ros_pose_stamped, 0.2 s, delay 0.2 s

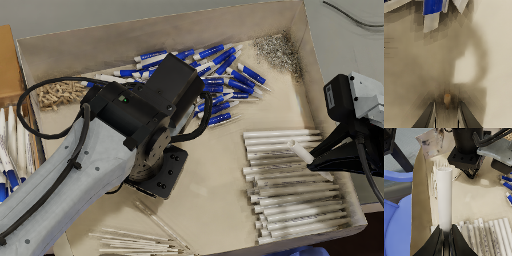R 260 -199 173, 0 85 -53, 96 -15 -25, 8. L 323 -4 8, 1 -1 -100, -59 -80 0, 21. Camera 122 -28 856, 29 -6 -96, -20 -98 0
right_pose: {position: {x: 0.2604, y: -0.1990, z: 0.1731}, orientation: {x: -0.703, y: -0.521, z: -0.287, w: 0.391}}
right_gripper: {position: 0.0080}
left_pose: {position: {x: 0.3232, y: -0.0044, z: 0.0080}, orientation: {x: 0.950, y: -0.313, z: 0.005, w: 0.003}}
left_gripper: {position: 0.0214}

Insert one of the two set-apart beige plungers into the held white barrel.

right_pose: {position: {x: 0.2604, y: -0.1990, z: 0.1730}, orientation: {x: -0.703, y: -0.521, z: -0.286, w: 0.391}}
right_gripper: {position: 0.0000}
left_pose: {position: {x: 0.3186, y: -0.0017, z: 0.0099}, orientation: {x: 0.949, y: -0.315, z: -0.004, w: -0.002}}
left_gripper: {position: 0.0218}
